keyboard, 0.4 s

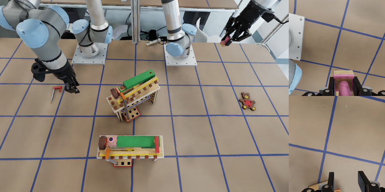R -310 571 367, 3 100 1, -27 0 96, 41. L 428 431 574, -25 97 -7, 27 0 -96, 31. Camera 809, 4 87 50, 100 -4 0

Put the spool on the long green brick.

R> a12 f6 w4 q4 x1 L> a16 r12 s7 q1 x31
